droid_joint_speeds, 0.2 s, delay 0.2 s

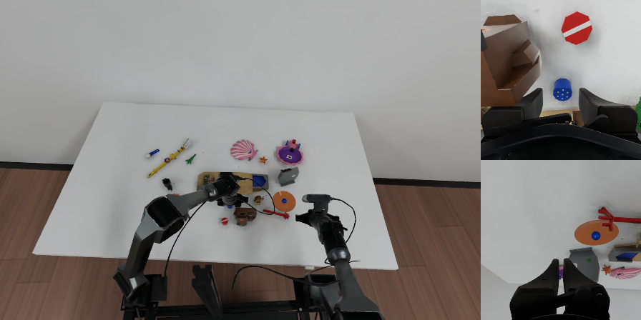R joints 0 56 -26 -2 29 3, 242 -308 145, 59 -6 -80, 3 100 -5, 4. L joints -49 122 -87 8 52 -45, 326 -2 45, 17 -2 -98, 8 100 -1, 41. Camera -156 -22 1053, 57 -2 -82, 1 -100 3

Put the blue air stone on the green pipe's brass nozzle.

[-0.24, -0.40, 0.20, -0.13, -0.14, 0.14, 0.96, 0.00, 0.00, -0.01, 0.00, 0.01, 0.01, 0.57]
